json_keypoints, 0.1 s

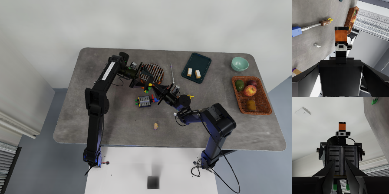R 377 -9 213, 62 76 16, -24 38 -89, 18. L 413 24 212, -18 -91 -36, 26 -40 88, 76. Camera -126 47 979, 49 -1 -87, 1 -100 2
{"right": {"points": [302.7, -101.1, 193.4, 382.0, -16.7, 230.1, 373.0, -2.1, 196.0]}, "left": {"points": [435.5, 133.5, 255.2, 425.8, 4.6, 254.0, 400.9, 43.0, 169.7]}}

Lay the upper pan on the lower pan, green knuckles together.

{"right": {"points": [312.3, -121.4, 194.6, 399.2, -40.8, 221.4, 392.4, -30.5, 184.9]}, "left": {"points": [432.5, 126.1, 256.6, 415.1, 8.0, 226.4, 406.9, 34.2, 178.7]}}
